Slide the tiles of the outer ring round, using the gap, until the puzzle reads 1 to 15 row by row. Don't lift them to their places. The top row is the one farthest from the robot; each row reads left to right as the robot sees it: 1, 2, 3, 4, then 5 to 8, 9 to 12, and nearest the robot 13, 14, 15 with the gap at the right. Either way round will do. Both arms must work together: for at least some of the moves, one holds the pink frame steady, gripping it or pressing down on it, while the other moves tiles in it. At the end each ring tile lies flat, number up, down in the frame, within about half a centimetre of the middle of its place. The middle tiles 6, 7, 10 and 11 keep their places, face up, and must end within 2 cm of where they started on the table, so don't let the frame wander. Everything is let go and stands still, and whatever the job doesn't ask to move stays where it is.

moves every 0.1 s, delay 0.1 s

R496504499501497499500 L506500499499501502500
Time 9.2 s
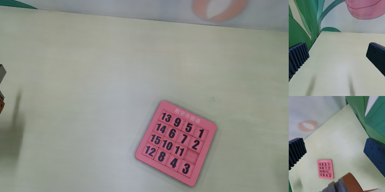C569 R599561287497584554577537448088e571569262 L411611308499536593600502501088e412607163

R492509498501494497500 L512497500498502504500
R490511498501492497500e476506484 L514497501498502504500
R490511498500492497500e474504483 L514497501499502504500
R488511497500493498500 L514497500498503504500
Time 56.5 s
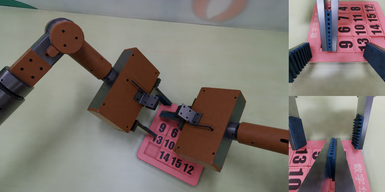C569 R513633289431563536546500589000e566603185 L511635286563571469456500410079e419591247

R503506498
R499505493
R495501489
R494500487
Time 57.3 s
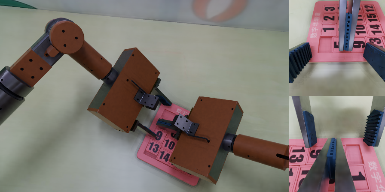C569 R511634282432563537547499588000e564602179 L511635286563571469456500410079e419591247

R495494499
R492487506
R506480498
R521477488
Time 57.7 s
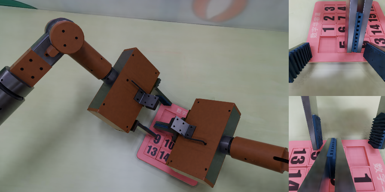C569 R510630281431563536546499589000e564602178 L511635286563571469456500410079e419591247

R520490492
R516502499
R514505500
R514505501
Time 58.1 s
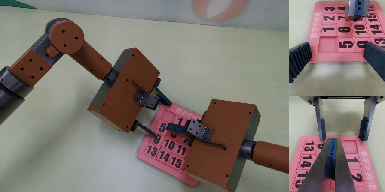C569 R518628279432563536546499589000e567602177 L511635286563571469456500410079e419591247

R514505501
R513505500
R513505500
R513504500
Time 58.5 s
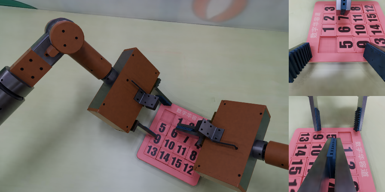C569 R523630279432563537546499589000e570604177 L511635286563571469456500410079e419591247

R513504500
R514505501
R514505501
R513505500
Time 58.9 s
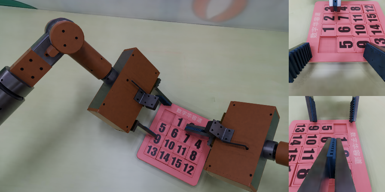C569 R529632280432563536546499589000e574605177 L511635286563571469456500410079e419591247

R513505500
R514505501
R511504501
R507505499
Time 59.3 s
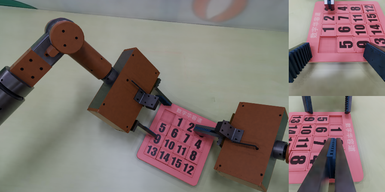C569 R534633280432563536546499589000e577606177 L511635286563571469456500410079e419591247

R504506497
R497504501
R491501505
R488500506
